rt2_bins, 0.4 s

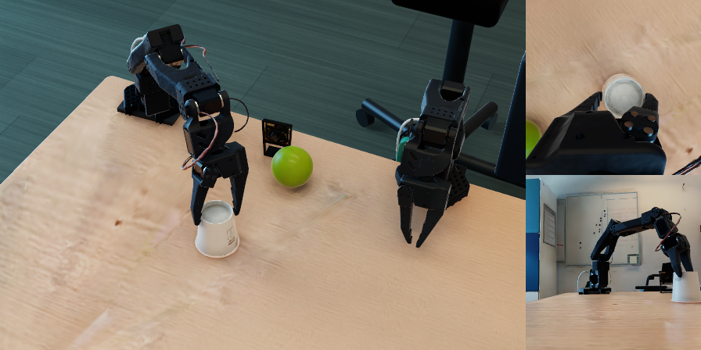R 217 229 58, 24 27 -93, 73 -68 0, 49. Camera 997 596 933, -68 -27 -68, -37 93 0

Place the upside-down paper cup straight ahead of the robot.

0 128 128 128 127 128 126 161
